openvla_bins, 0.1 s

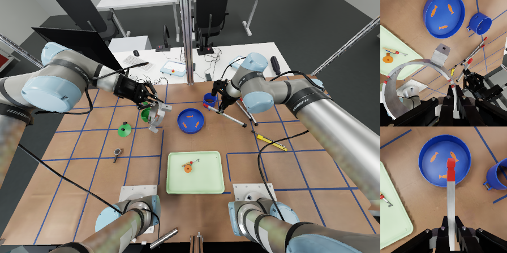R 173 -92 641, -15 40 90, 45 -79 42, 13. L -134 -109 484, 75 25 62, 36 -93 -5, 6. Camera 813, -5 -41 -91

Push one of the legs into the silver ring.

113 133 111 134 113 118 0 128 128 128 128 128 128 0
